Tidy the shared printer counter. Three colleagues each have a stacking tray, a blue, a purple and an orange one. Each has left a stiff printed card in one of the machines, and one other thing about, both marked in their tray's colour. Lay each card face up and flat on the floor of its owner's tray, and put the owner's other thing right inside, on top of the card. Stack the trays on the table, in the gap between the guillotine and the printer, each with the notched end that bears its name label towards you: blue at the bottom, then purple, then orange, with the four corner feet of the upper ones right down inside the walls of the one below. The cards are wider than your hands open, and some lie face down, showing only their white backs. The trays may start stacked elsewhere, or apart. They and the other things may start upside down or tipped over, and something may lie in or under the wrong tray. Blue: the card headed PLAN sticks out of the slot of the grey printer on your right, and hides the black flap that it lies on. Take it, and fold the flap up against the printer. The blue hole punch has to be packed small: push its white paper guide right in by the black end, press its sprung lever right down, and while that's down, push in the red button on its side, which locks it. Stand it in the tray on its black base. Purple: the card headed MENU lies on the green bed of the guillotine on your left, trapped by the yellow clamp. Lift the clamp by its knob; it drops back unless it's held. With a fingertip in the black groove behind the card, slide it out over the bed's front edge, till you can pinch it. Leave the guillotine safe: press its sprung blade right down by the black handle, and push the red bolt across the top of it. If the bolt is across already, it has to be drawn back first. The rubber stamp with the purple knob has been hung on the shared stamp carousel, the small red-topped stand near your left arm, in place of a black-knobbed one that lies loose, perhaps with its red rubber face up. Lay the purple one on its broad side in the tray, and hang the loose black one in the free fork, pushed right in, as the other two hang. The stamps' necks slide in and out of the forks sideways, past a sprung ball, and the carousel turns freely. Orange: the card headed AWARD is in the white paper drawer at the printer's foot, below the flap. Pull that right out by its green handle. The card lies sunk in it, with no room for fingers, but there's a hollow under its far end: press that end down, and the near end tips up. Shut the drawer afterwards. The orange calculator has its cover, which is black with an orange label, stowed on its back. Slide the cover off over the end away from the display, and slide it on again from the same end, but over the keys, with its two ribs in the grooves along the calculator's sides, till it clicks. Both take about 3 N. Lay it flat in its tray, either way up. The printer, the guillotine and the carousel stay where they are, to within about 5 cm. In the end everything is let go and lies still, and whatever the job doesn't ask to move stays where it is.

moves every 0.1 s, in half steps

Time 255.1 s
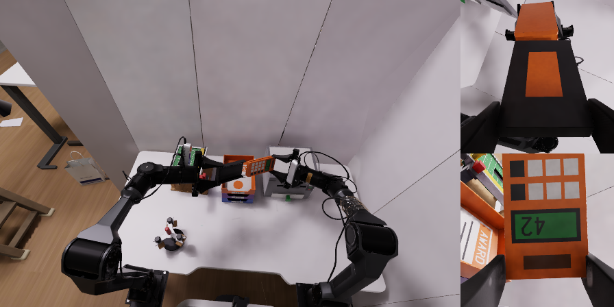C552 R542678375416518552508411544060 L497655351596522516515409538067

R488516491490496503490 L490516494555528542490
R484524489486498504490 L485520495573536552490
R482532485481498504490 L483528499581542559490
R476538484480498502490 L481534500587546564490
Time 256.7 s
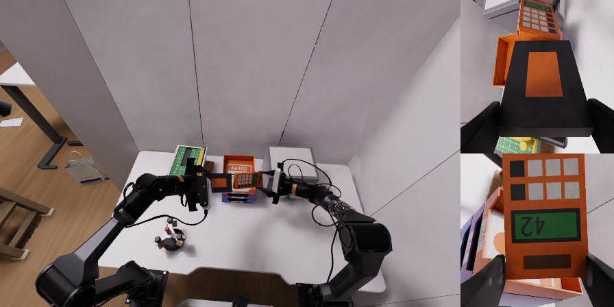C552 R531695366417533545508428569060 L488665345555569547503554416067

R489516493487500505490 L492510510546526522490
R492510495491500505490 L496506509529516513490
R493508497493500504490 L498504508516506507490
R495506496 L500504507509502504490
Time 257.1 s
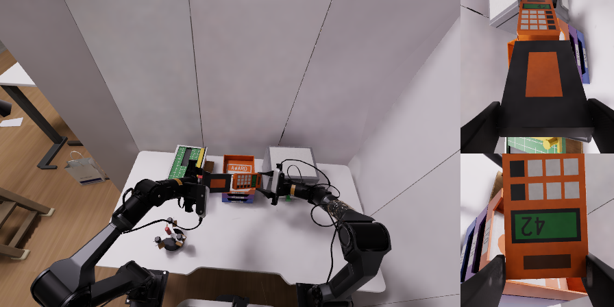C552 R530696366417534544509430570060 L487666345555566551491565425067

R495506496495500503490 L500504507
R495506496495500503490 L500506507
R495506496495500503490 L500504507
R496504498 L500504504
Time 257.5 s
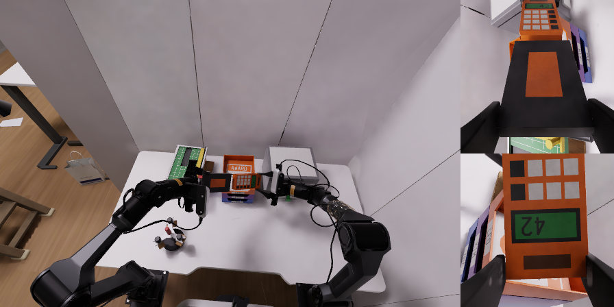C552 R530696366417534544509431571060 L487667345555565552491567426067

L499504503
hold
hold
hold
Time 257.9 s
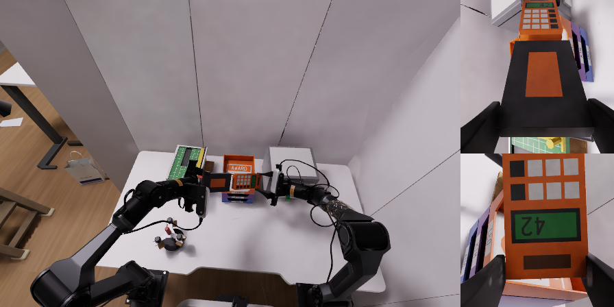C552 R530697366417534544510431572060 L487667346555565552491567426067

hold
R496502500500498504490 L504502502
R494504501499496505490 L507504503
R494506501500494507490 L509506504
R492504502501492506490 L512508504
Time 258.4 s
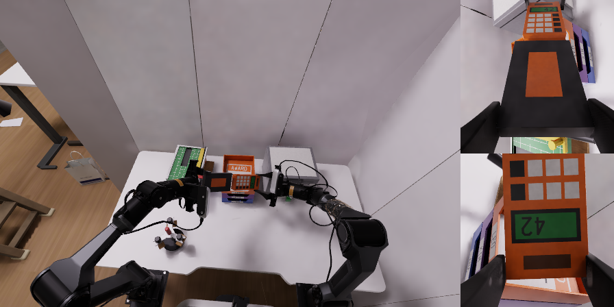C552 R529698365415533541511434574060 L488667346555564553491568427067

R496498505503494505490 L513512506
R500492507507498503490 L513514506
R502490508507500500490 L509512507
R504490507507500500490 L505510504
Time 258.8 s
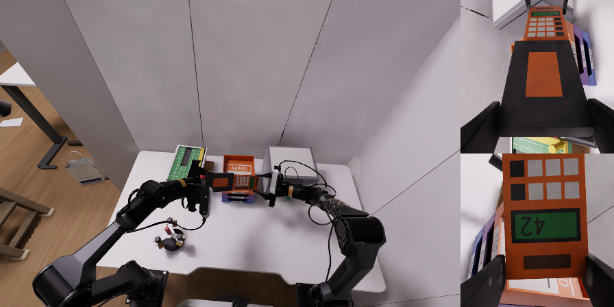C552 R528699365414531540511434574060 L490667346555564553491568427067

R503492505 L502508503
R505492504 L502508503
R502492503 L502506503
R502494503 L502506503
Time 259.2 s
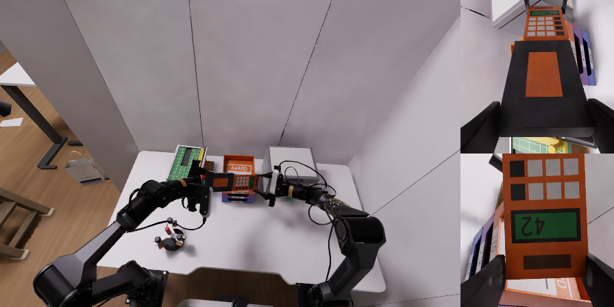C552 R528698365414531540510433573060 L490668346555565553491568427067

R502496503 L501504502
R501496502
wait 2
L503502498
L505504497
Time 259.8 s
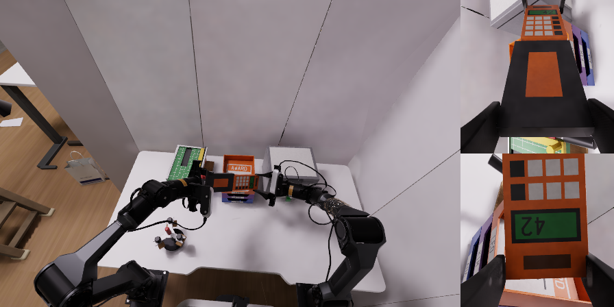C552 R528698365414530540510432573060 L490668346555565552491567426067

L506504499
L507506500
L505508501
L505508501
